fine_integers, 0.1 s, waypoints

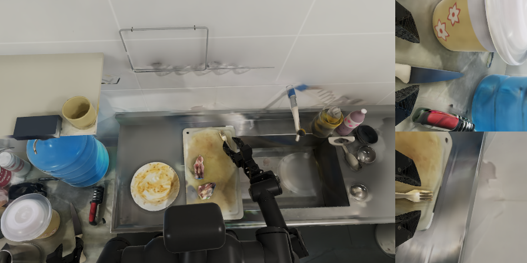R 544 -201 182, 84 34 -42, 38 -93 1, 41. L 102 602 86, 72 32 -62, 41 -91 0, 68. Camera 35 -14 1513, 39 -2 -92, -5 -100 0
54386,-20129,18241,-24372,-4857,-15657,4053,10214,60208,8571,-26171,-5548,-12672,6755

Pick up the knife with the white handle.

54547,-19873,17820,-24317,-4881,-15670,3977,10168,60645,7136,-26309,-5386,-12698,6748
